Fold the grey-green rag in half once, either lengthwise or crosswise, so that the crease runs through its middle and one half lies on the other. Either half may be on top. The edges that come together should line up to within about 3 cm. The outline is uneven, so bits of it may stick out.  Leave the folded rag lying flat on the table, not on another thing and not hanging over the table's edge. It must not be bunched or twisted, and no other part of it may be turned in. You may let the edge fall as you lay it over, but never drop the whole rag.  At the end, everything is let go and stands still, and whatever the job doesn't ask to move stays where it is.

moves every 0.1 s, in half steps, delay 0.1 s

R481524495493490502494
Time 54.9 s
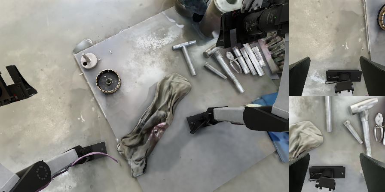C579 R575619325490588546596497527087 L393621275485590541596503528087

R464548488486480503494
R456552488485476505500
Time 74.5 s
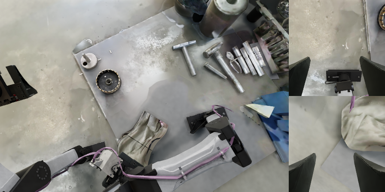C579 R479653199459591488549533581066 L393621275486590541596503528087

hold
hold
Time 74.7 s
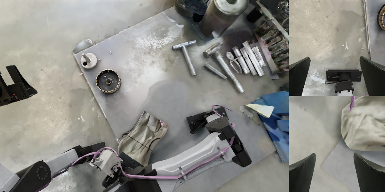C579 R479653199460591488549533581066 L393622275486590541596503528087

hold
hold
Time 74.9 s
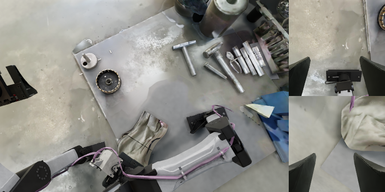C579 R479653199460591488549533581066 L393622275486590541596503528087

done
